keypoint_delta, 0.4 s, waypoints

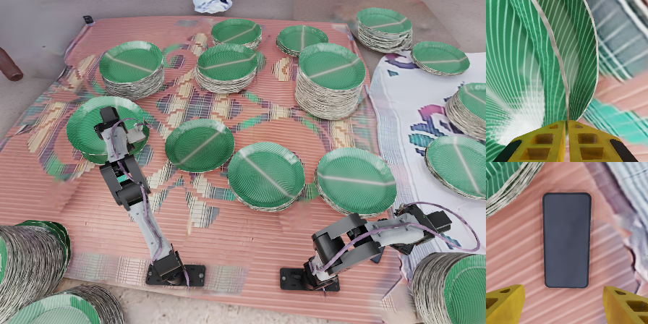R 486 866 288, 16 96 24, 83 1 -56, 59. L -501 866 666, -33 88 34, 60 47 -65, 2. Camera 982, 0 82 57, 100 0 0

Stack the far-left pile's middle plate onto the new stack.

R500500500497499504503500498 L502490501492495508498498502
